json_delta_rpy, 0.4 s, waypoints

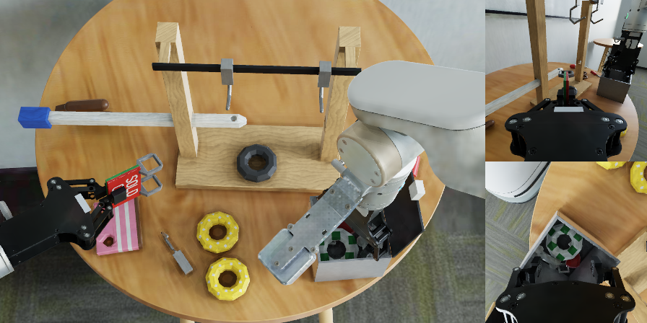R 464 -102 73, 4 5 -100, 74 66 6, 61. L 480 175 140, 57 -80 -17, -81 -58 4, 6. Camera 150 3 877, 45 3 -89, 2 -100 -2

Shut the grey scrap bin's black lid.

{"right": {"position": {"x": -2.2, "y": -4.9, "z": 40.7}, "rotation": {"roll": 2.9, "pitch": -7.9, "yaw": -14.2}, "grip": 0.86}, "left": {"position": {"x": 0.1, "y": 0.2, "z": 0.2}, "grip": 0.00}}
